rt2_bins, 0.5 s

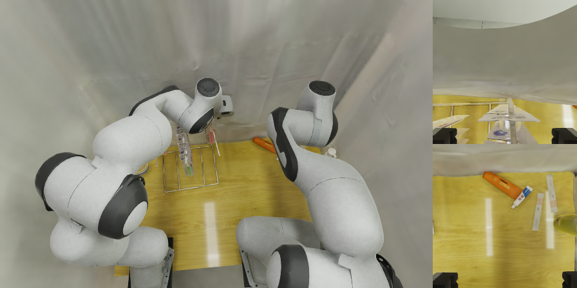R 329 -348 347, -2 0 -100, 3 -100 0, 78. L 480 -34 301, 27 3 -96, 9 -100 0, 74. Camera -91 -42 1126, 48 -2 -88, -5 -100 -1

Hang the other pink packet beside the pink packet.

0 128 128 128 128 128 128 0 128 127 128 128 128 128 15
